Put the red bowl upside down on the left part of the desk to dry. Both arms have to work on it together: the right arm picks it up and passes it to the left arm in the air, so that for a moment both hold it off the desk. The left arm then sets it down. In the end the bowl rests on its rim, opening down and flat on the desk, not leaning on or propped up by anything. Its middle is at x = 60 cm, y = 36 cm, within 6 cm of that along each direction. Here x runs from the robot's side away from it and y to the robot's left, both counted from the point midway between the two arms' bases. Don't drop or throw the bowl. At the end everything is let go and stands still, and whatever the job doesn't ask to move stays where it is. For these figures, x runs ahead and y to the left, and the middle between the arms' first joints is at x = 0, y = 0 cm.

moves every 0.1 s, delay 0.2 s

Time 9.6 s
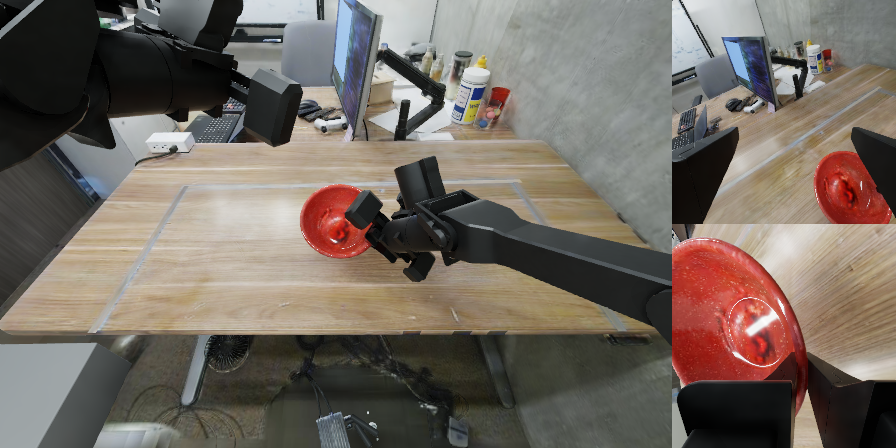C547 R514607341456571555570565471003 L478533342539533586584525452087

R499461505520497501498
R499460506519497501498
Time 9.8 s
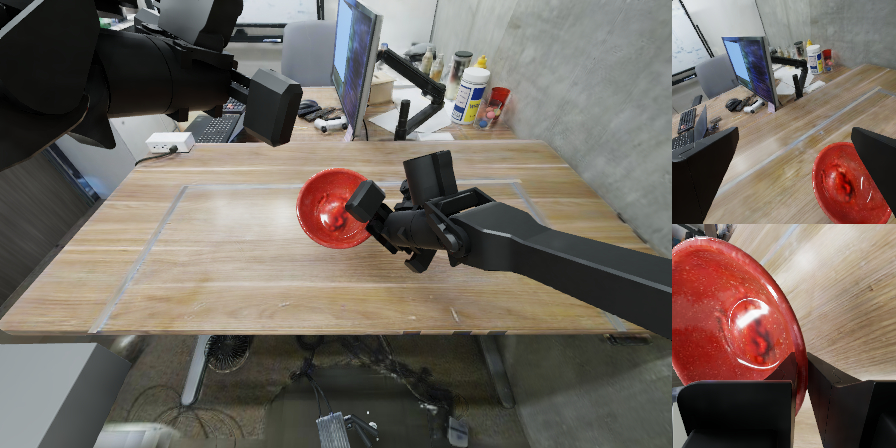C547 R514599342454563563570569482003 L478533342539533586584525452087

R499460507519498501498
R499460506519498501498
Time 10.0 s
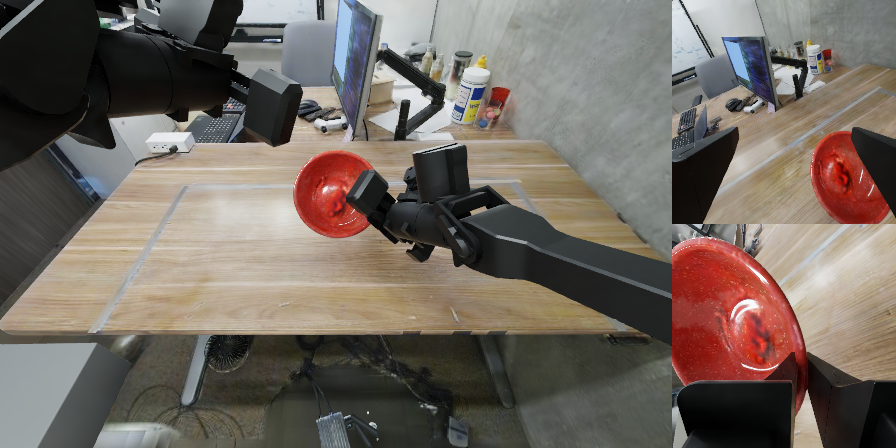C547 R513591343452553570569572493003 L478533342539533586584525452087

R499460507520499501498
R498460508520499501498
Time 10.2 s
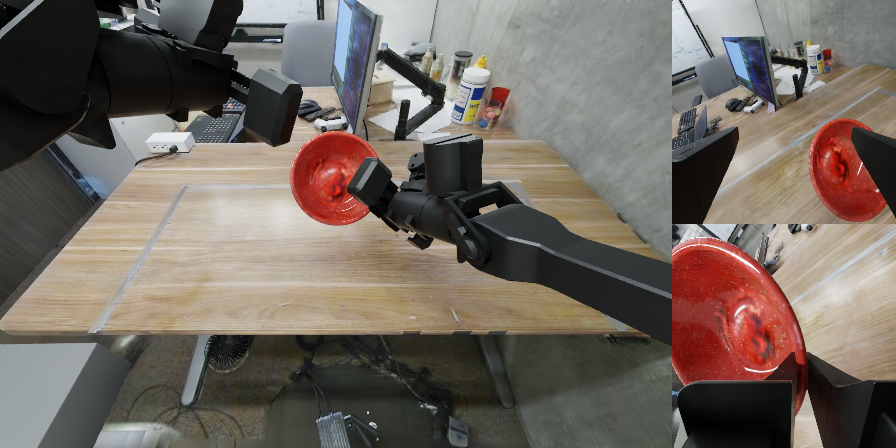C547 R513583345450543575569573504003 L478533342539533586584525452087

R498460509520499501498
R498461510519500501498
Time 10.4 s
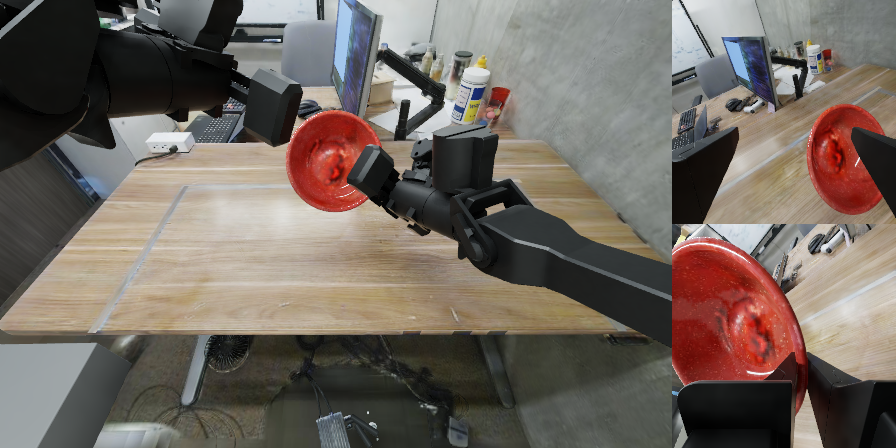C547 R512575347449532580568572515003 L478533342539533586584525452087

R498464511519501501498
R497467512519501501498
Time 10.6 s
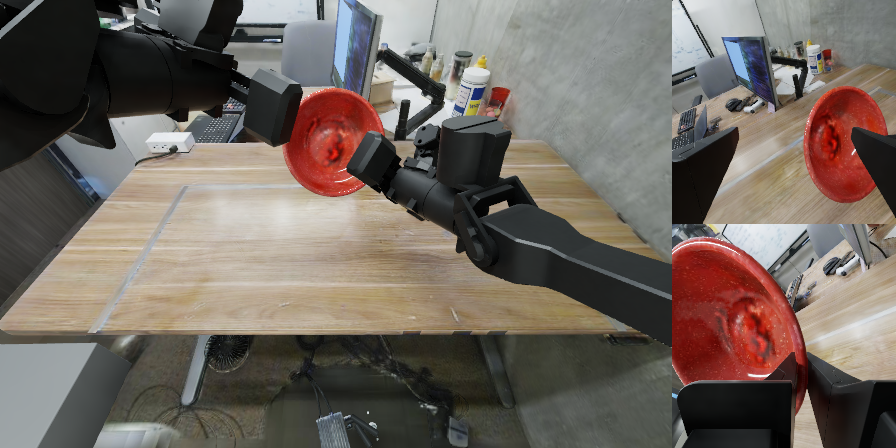C547 R512568349448520583567570525003 L478533342539533586584525452087

R497475513519501500498
R498480512520502500498
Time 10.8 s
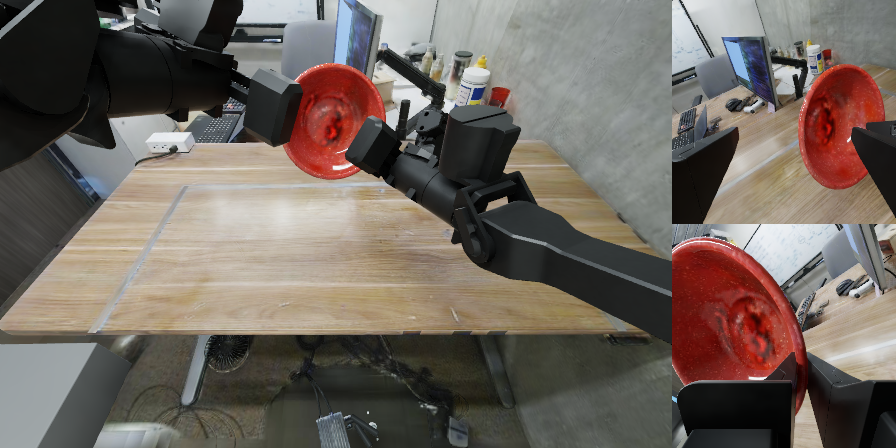C547 R511560352448509585566567534003 L478533342539533586584525452087

R499488509515502500498
R499493506510501501498
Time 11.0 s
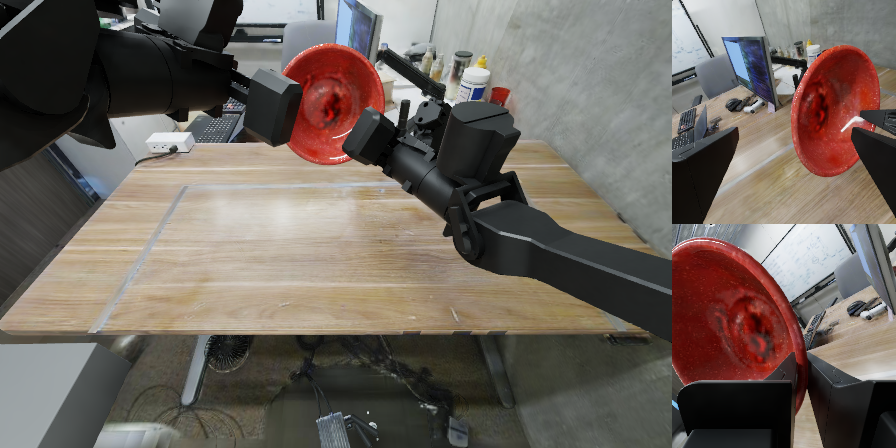C547 R510556354448497586566562542003 L478533342539533586584525452087

R498498503504500500498
hold
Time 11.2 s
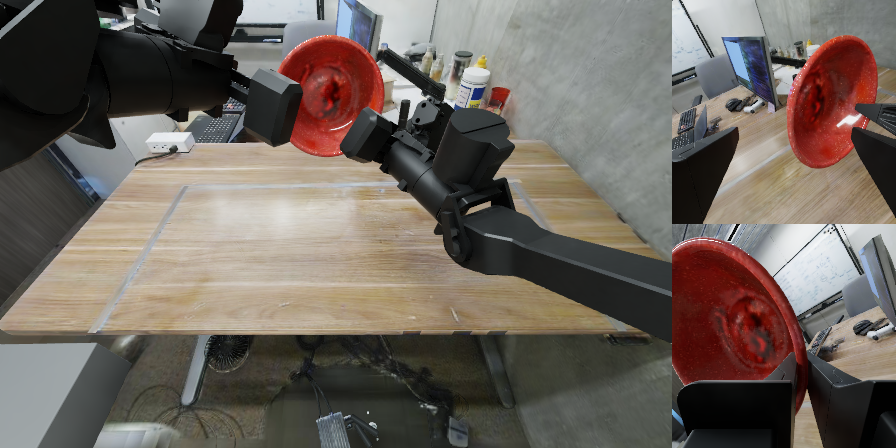C547 R510554356450488586567557547003 L478533342539533586584525452087

hold
hold
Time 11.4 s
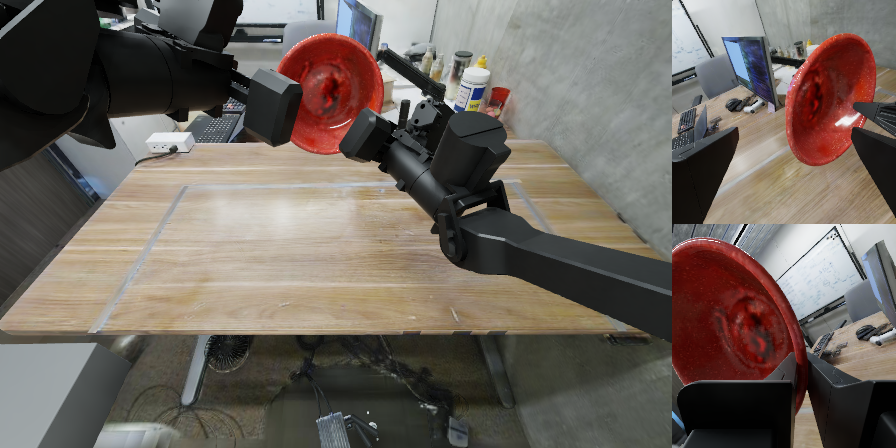C547 R510553357450486585567557548003 L478533342539533586584525452087

hold
hold
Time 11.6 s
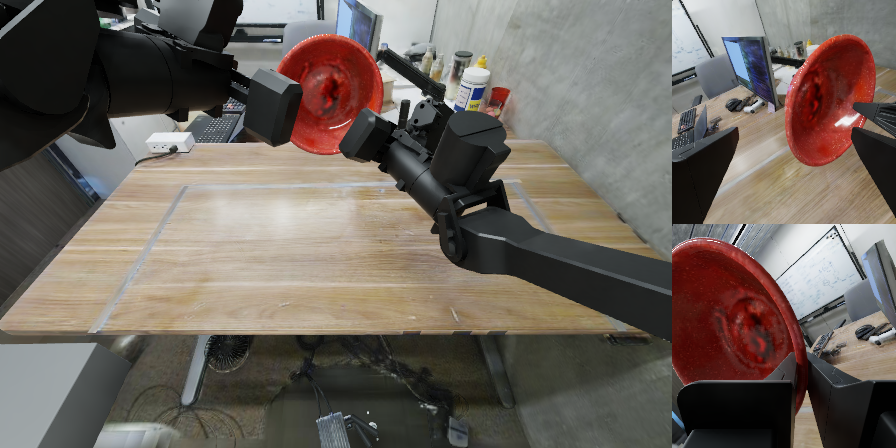C547 R510553357450487585567557548003 L478533342539533586584525452087

L504503514501498500500
L512510538502496500500
L515513544502496501500
L508510525
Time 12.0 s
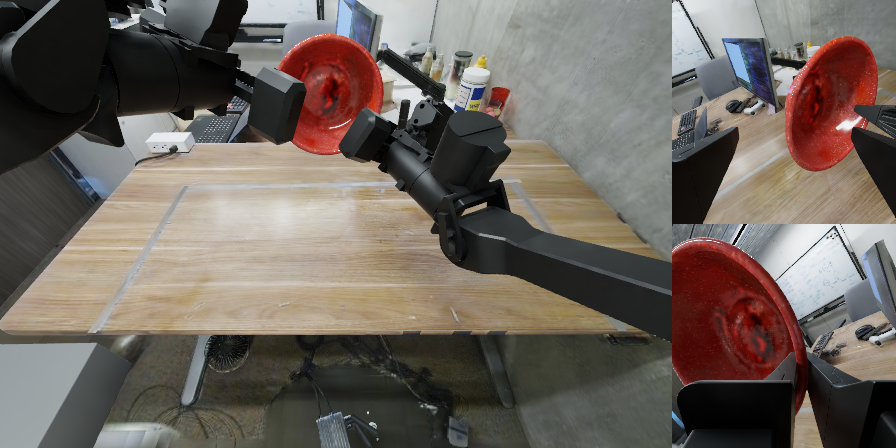C547 R510553357450487585567557548003 L479534346538532587585526453087

L501502506
L499498500
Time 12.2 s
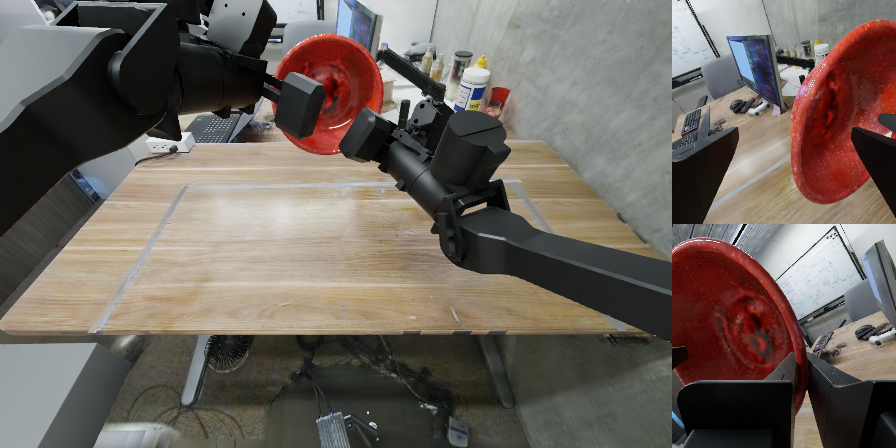C547 R510553357450487585567557548003 L482538354535532588586527456087

hold
hold
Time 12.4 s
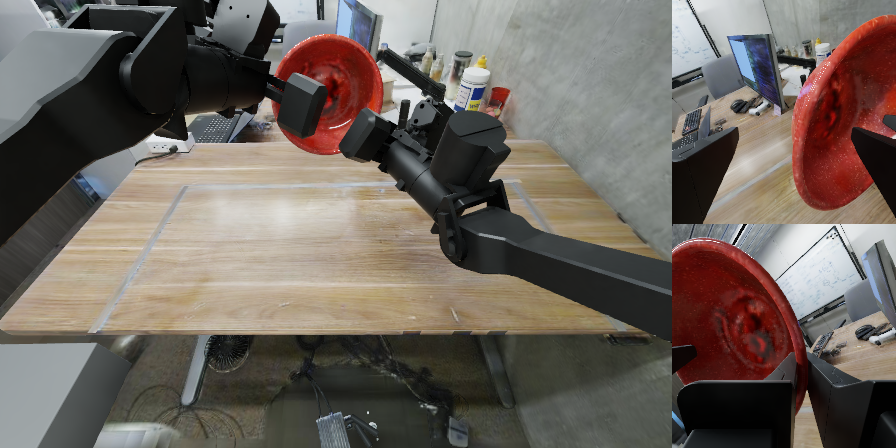C547 R510553357450487585567557548003 L482538355535532588586527456087

hold
hold
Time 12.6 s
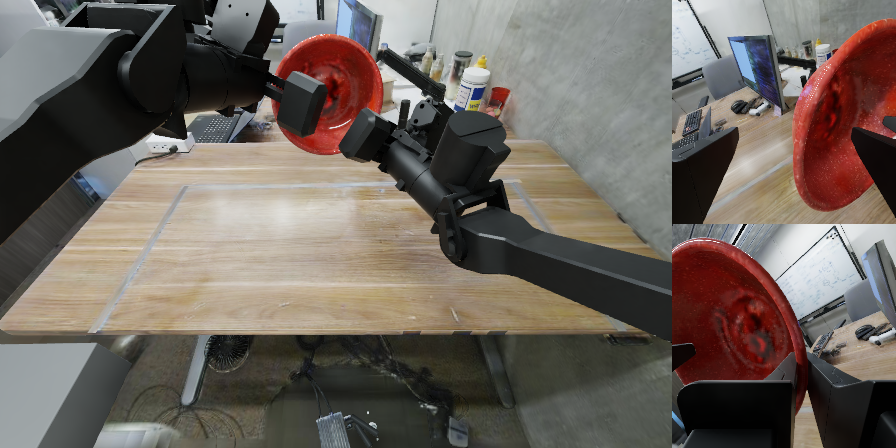C547 R510553357450487585567556548003 L482538355535531588586527457087

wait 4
L500500500500500499460
L500500500500500500460
L500499499500500500460
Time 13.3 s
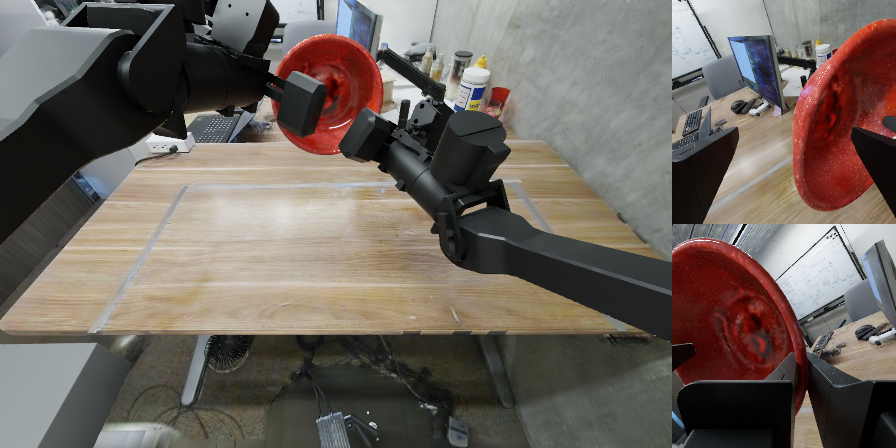C547 R510553357450487585567556548003 L482538355535531588586527456079

L500499499500500500460
L501501500500500500473
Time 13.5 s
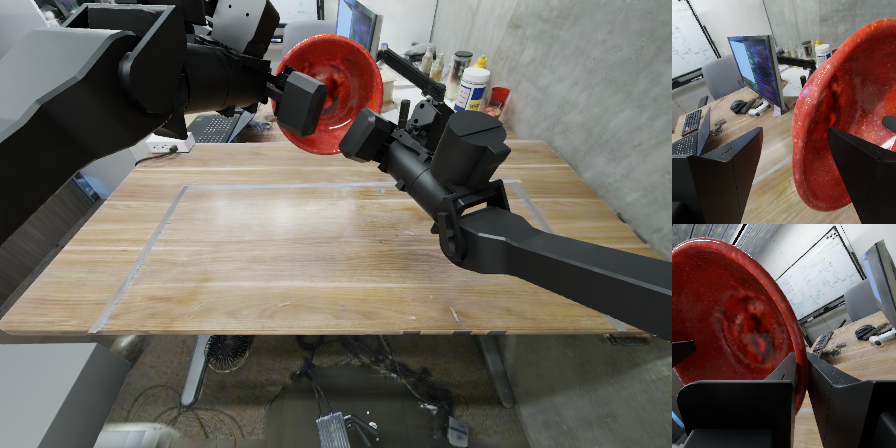C547 R510553357450487585567556548003 L482538355535531588586527456038

L500500500500500500488
hold
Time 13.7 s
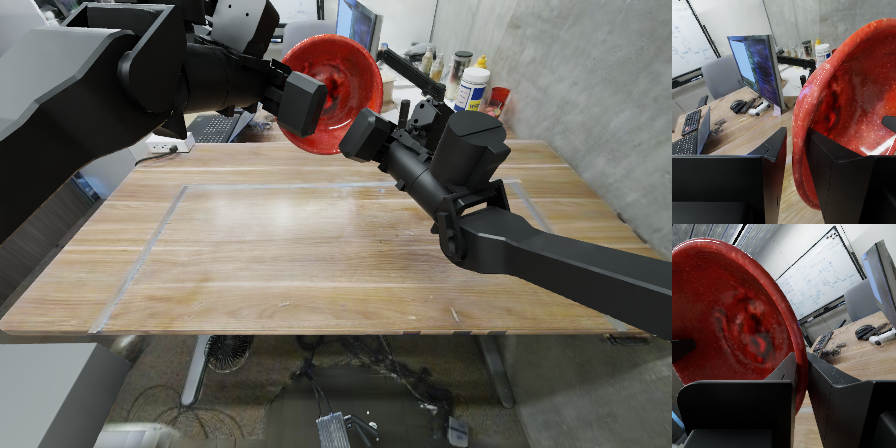C547 R510553357450487585567556548003 L482538355535531588586527457008

hold
hold
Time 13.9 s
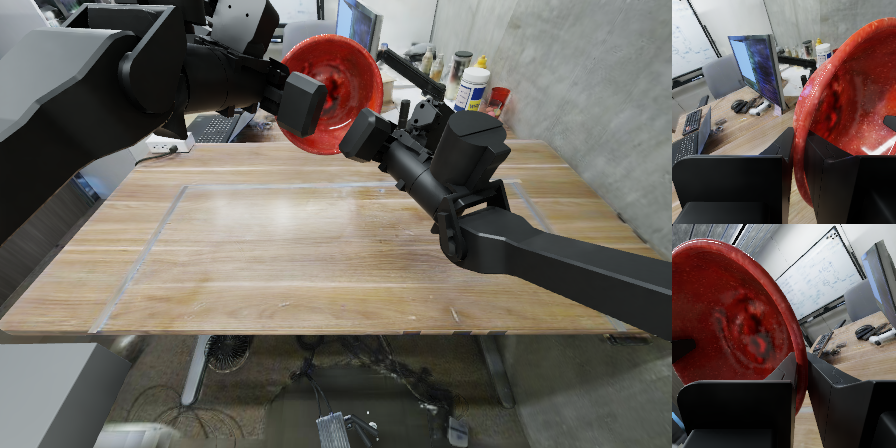C547 R510553357450487585567556548003 L482538355535531588586527457003

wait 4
R500500499500500500540
R500499499501500500540
R501500500500500500540
R501499500500500501540
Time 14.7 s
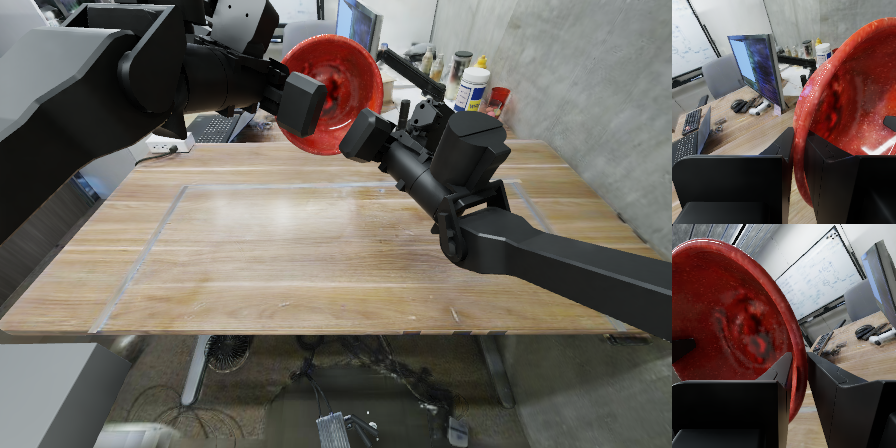C547 R510553357450486585567556548021 L482538355535532588586527456003

R500500501500500500536
R500500500500500500525
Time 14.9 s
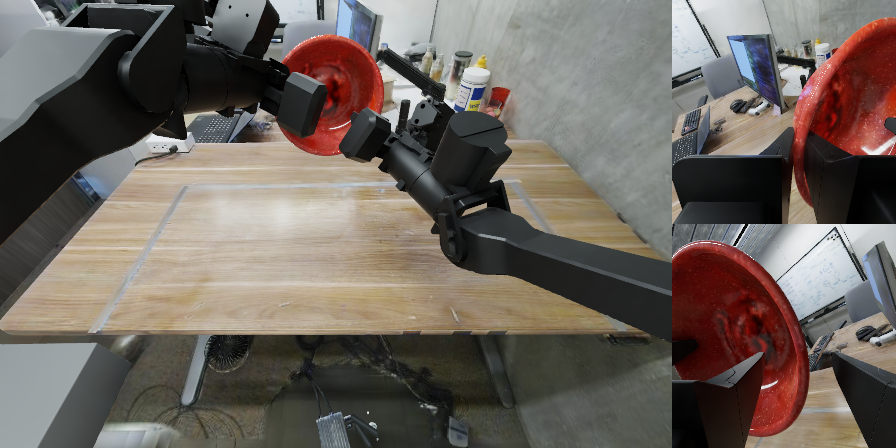C547 R510553356450486585567556549056 L482538355535532588586527456003

hold
hold
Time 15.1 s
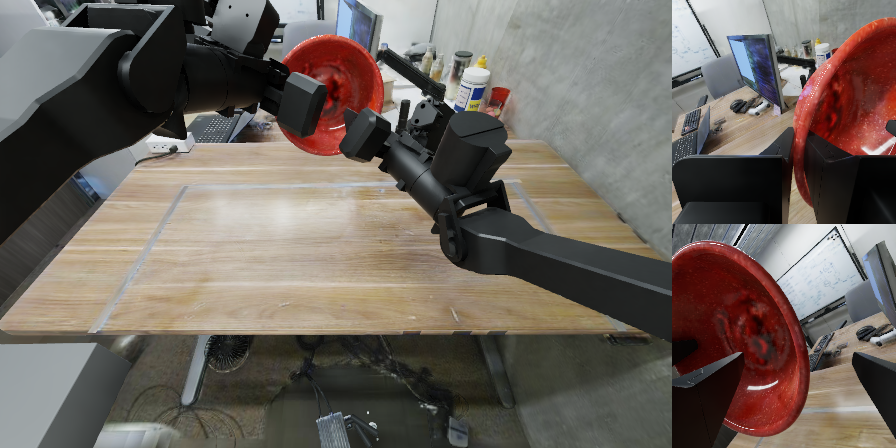C547 R510553356450486585567556549085 L482538355535532588586527456003

hold
hold
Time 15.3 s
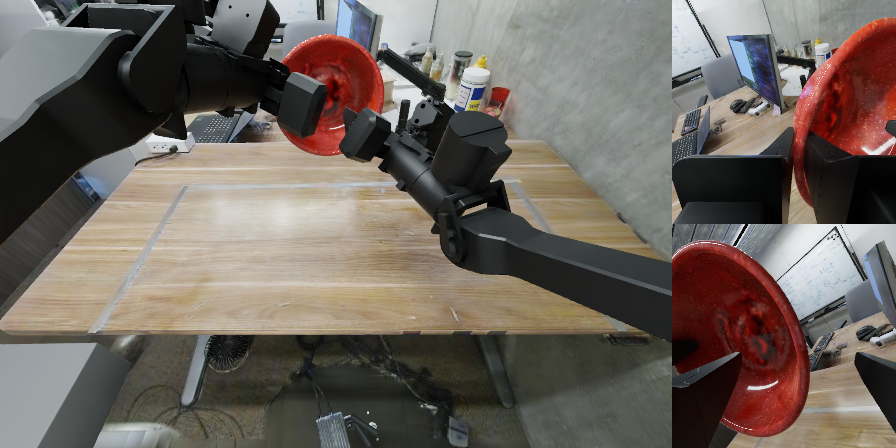C547 R510553356450486585567556549086 L482538355535532588586527456003

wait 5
L499500502
L497503507502499502498
L494508515504499505498
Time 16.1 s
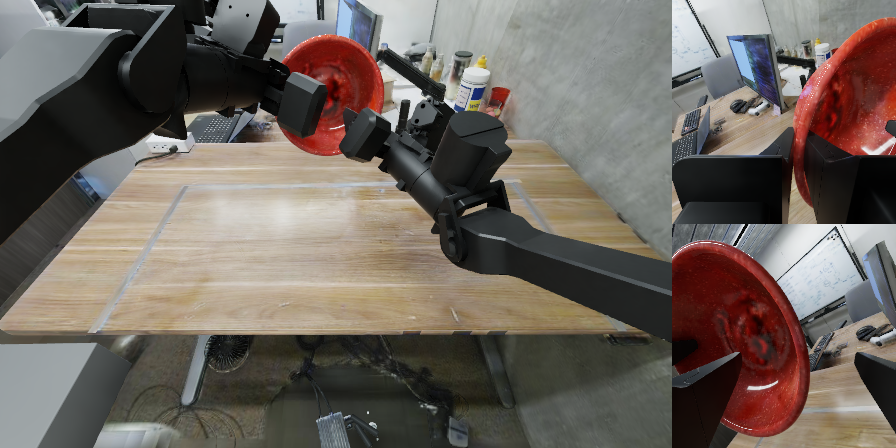C547 R510553356450486585567556549086 L482538355535532588586527456003

L489513523506498508498
L486517529507498510498
